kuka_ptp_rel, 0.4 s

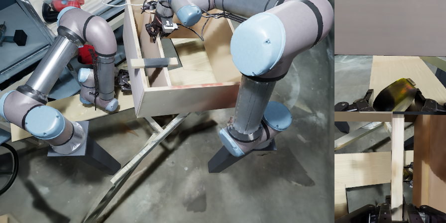R joints 117 -75 104 -125 -77 18, 430 15 342, 0 24 -97, -18 95 24, 19. L joints 61 -10 123 -250 -134 -147, 390 150 24, 13 -85 -50, -99 -16 1, 71. Camera -289 -13 1149, 40 -1 -92, -3 -100 0

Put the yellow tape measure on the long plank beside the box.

R: PTP_REL {A1 -0.02, A2 -0.07, A3 0.09, A4 -0.01, A5 0.00, A6 -0.02}
R: GRIP(0.1)
L: PTP_REL {A1 3.16, A2 -0.38, A3 1.22, A4 2.47, A5 -3.27, A6 4.76}
L: GRIP(31.4)
